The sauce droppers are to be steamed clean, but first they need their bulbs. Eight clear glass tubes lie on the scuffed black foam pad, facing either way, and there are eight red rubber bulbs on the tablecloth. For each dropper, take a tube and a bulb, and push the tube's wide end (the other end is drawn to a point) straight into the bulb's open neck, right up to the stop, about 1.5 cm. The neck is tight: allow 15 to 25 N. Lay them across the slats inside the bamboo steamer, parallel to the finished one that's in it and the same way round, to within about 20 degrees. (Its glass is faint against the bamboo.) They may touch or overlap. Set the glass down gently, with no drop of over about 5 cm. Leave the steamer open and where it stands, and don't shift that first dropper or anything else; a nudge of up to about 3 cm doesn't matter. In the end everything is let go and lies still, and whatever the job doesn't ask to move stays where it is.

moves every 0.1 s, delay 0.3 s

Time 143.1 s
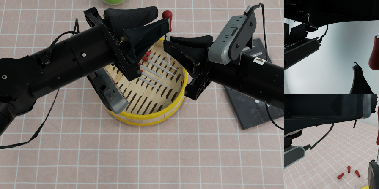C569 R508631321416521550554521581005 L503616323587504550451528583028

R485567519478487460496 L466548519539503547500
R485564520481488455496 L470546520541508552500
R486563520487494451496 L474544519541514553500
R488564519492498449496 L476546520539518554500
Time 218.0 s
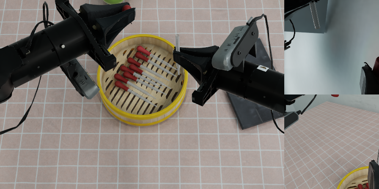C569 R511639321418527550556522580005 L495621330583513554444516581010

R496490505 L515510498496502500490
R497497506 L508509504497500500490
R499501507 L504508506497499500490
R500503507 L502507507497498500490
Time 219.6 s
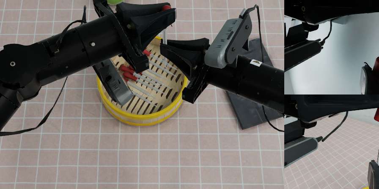C569 R506631320415520549552520583005 L508614325589507545455525586010

L499505503502498492490
L499503501502498495490
L500502498
L500502497
L500500497
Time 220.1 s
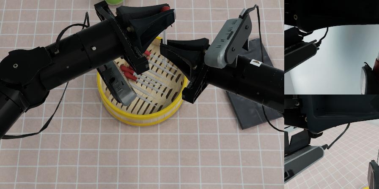C569 R506631320415520549552520583005 L508617326588501547454527585010

L500500496
L500499496
L500499496
L500499496
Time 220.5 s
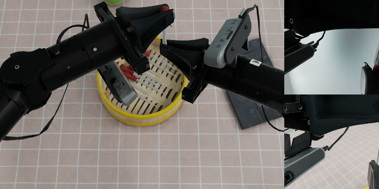C569 R506631320415520549552520583005 L508617327588501548453527584010

L501499497
L501499497
L501500497
L501499498
L501500498
L501500498
L501500498
L501500498
L501500498
L501500498
L501500498
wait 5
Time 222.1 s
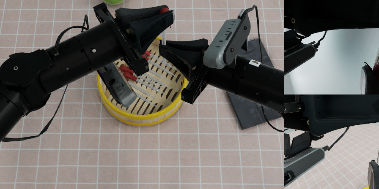C569 R506631319415520548552520583005 L508617326588501548454527585010

L500499499500500500490
hold
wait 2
R501497500 L500503500
R501494500501500501496 L500507500500499502491
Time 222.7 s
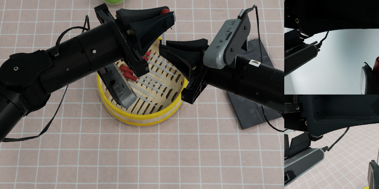C569 R506631319415520548552520583005 L508617326588500547455527585010

R502489500501501503496 L502512500499500503490
R503484501502501504496 L503516501499500504490
R504475502503502506496 L505526502498501506490
R505466502505503508496 L507535502497501508490
R507456502506504510496 L509545501496502511490
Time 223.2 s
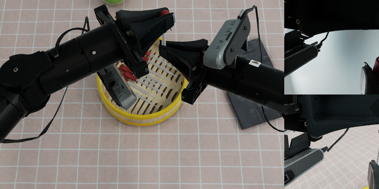C569 R506631319415520548551520583005 L508618325588500547455528585010

R509446502507504512496 L510556501495502513490
R511438501508505514496 L511562501494503514490
R512431500510505515496 L511568500493503515490
R514429501510506515496 L511569499492503515490
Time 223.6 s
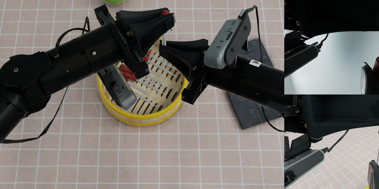C569 R506631319414520548551521583005 L508618325588500547455527585010

R515426501511507516496 L511573499490503515490
R515427501511507515496 L511572499490503515490
R515429501512507515496 L511571499490503515490
R515429501512507515496 L510570499490503515490
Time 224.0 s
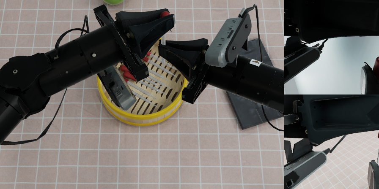C569 R505630319414519547551523583005 L508617325588500547454523586010

R515430501513507514496 L510571499490503514490
R515431501513506514496 L510570500490503514490
R515431501513506514496 L510570500490503515490
R510454503509505508496 L507550501492502510490
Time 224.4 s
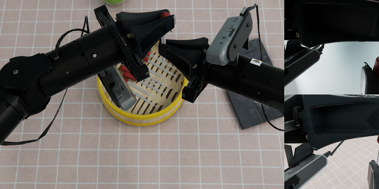C569 R505629319414519547551524583005 L508617324588500547454524586010

R505481505505503502496 L504535504493500506490
R502503505501501497496 L500519505495499502490
R499522506499500492496 L496500505496498498490
R499519506499500493496 L498505506496498499490
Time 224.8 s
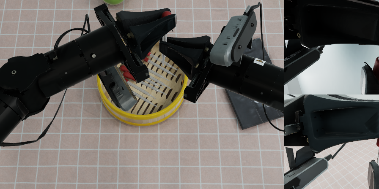C569 R506626318413515548550523584005 L509615323589498546456523587010

R499517505498500494496 L499511508496498501490
R499518505498500495496 L500512508498498502490
R499518505498500495496 L500512508498498502490
R499518505497500495496 L500512508498498502490
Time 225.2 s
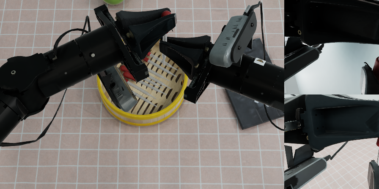C569 R506626318414516548550521584005 L508615323589498546456526586010

R499518505497500495496 L500512508498498502490
R499517505497500496496 L500511507499498502490
R499516504498500497496 L499510507
R498513503498500497496 L499508505
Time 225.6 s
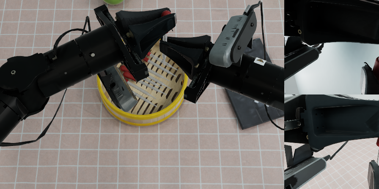C569 R506626318414516548550520584005 L508615323589498546456527586010

R498511501 L499506503
R499508500 L499503501
R499506499
R499505499
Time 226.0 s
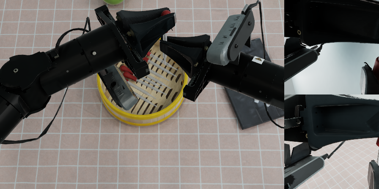C569 R506628320414519548551520583005 L508617325588500547455528585010

R499503499
R499502499 L500498500
R499502499 L500498500
R499502499 L500498500
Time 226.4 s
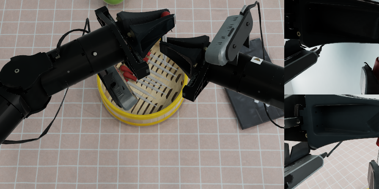C569 R506629320415520548552520583005 L508618325588501547454528585010

R499502499 L500498500
R499502499 L500498500
R499502499 L500498500
L500498500
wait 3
L500498500
L500498500500500500520
L500498500500500500520
L500498500500500499515
R499501498 L500497499
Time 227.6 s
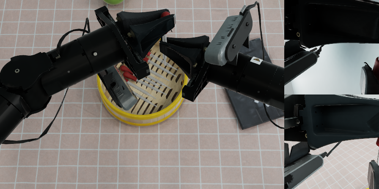C569 R506629320415520548552520583005 L508618325588501547454527585012

R499500498 L500497499
R499500498 L500497499
L500497499
L500498499
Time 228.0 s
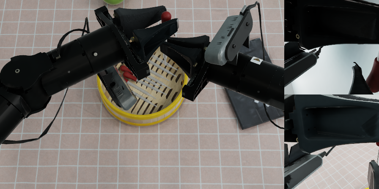C569 R506629320415520549552520583005 L508619325588502548454526585029

L500498499
L500498499
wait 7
L500499500500500499470
L500499500500500499470
L500499500500500499485
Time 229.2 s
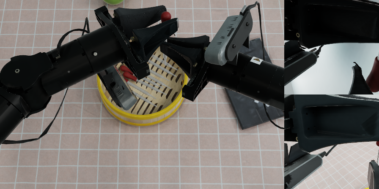C569 R506629320415520549552520583005 L508619325588502548454527585029

L500499500500500499490
L500499500500500500490
L500499500500500499490
R500503500 L500496499
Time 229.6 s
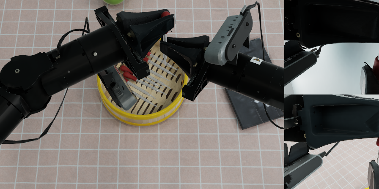C569 R506629320415520549552520583005 L508619325588502548454527585010

R499506499499499499495 L499493499501500499490
R499509499499499498496 L498491499502500498490
R499512499499498497496 L498488498502500498490
R499513499499498496496 L497487498503500498490
R498515499498498496495 L497485498503500498490
R498515499498498496496 L497486498503500497490
R498514499498498496495 L497486498503500498490
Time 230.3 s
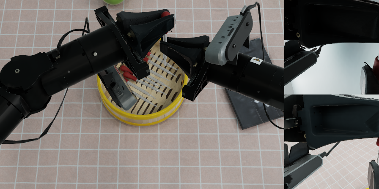C569 R506629320415520549552521583005 L508619325588502548454527585010

R498514499498498496496 L497486498503500498490
R498514499499498496495 L497486498503500498490
R498514499499498496496 L497486498503500498490
R498514499499498496496 L497486498503500498490
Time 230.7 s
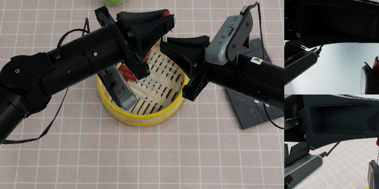C569 R506629320415520549552521583005 L508619325588502547454527585010

R499513499499498497495 L498486498503500498490
R499511498499499497496 L498487498502500498490
R499510498 L498487498502499497490
R500510499 L498488498502499497490
R500510499 L498489499502499497490
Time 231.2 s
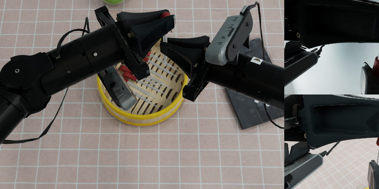C569 R506629320415520548552521583005 L508619325588502547454526585010

R500510499 L497490500501499497490
R500511499 L497491500
R500512499499499497496 L498493499
R500513499498499497496 L498494499
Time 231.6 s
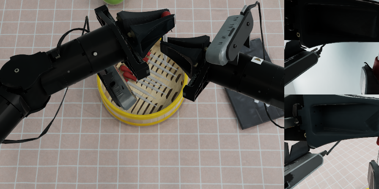C569 R506629320415520548552520583005 L508618325588502547454525585010

R500513500498500497495 L499495500
R500514499498500497496 L499496500
R500514500498500497495 L499496501
R501515501498500497495 L499497501
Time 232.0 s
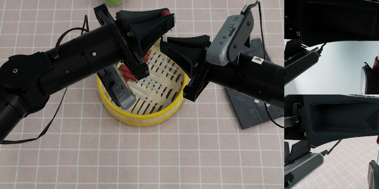C569 R506628319414519548551520584005 L508617324588501547454524586010

R501515501498500497495 L499497501
R500515500498500497495 L500498501
R500515500497500497495 L500498501
R500515500497500498495 L500498502
R500515501497501498495 L500498501
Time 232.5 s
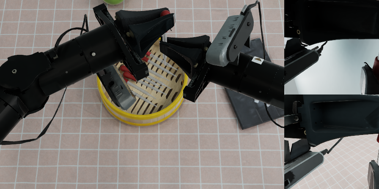C569 R506628319414519548551519584005 L508616324588500547454524586010

R500515500497500497496 L500499501
R501514501497501497496
R501514501497501498495
R501515501497501497495
R501515501497501497496
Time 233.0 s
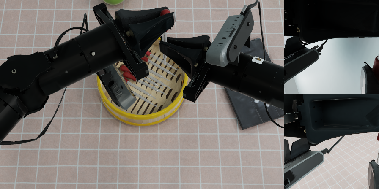C569 R506628319414519548551519584005 L508616324588500547454523586010

R501515501497501498495 L500497501
R501516501497501498495 L499495502
R501515501497501498495 L500493503
R501514500497501498496 L500491504
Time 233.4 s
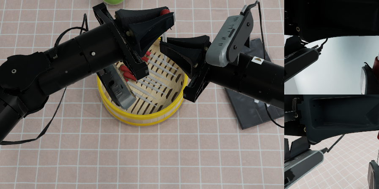C569 R506628319414519548551518584005 L508616324588500547454523586010

R501515501497501498496 L500491505499500500490
R501516501497501498496 L499492505
R500515500498501498495 L499498505501500503491
R500515500498500498495 L499503504503500505490
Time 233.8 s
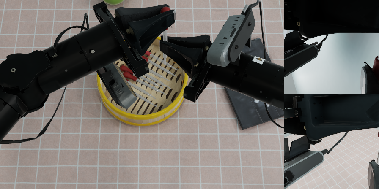C569 R506627319414518548551519584005 L508614325588499547455527585010

R501511501498501499495 L501511504503500507491
R502488503502502503495 L508540506499501513491
R502479502503502505495 L511551509497501516490
R502480502503502505495 L511552508498501516491
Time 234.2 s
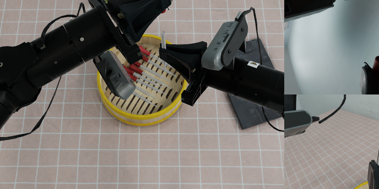C569 R506635319415524547551520583005 L506602325587489548457531585010

R502480502503502505495 L511552508498501516490
R502480502503502505496 L511552509499501517491
R502480502503502505495 L511552509499501517491
R502480502503502505495 L511552508499501517491
